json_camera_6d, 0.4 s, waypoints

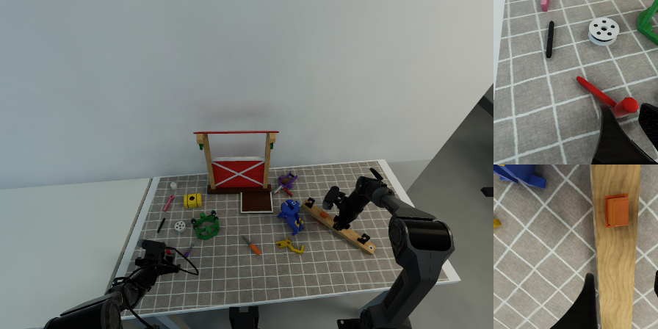R 341 208 922, -9 60 79, 61 -59 52, 50. L -276 318 878, 13 -4 99, 98 13 -12, 30. Camera 889, 0 -67 -75
{"right": {"position": [0.341, 0.208, 0.922], "rotation": [-0.785, -0.531, 0.320, 0.614, -0.594, 0.520], "gripper": 0.050}, "left": {"position": [-0.276, 0.318, 0.878], "rotation": [0.122, -0.991, -0.057, 0.984, 0.128, -0.120], "gripper": 0.030}}

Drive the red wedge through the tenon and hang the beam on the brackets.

{"right": {"position": [0.341, 0.208, 0.922], "rotation": [-0.785, -0.531, 0.319, 0.613, -0.594, 0.520], "gripper": 0.050}, "left": {"position": [-0.274, 0.317, 0.884], "rotation": [0.118, -0.991, -0.066, 0.985, 0.126, -0.121], "gripper": 0.025}}
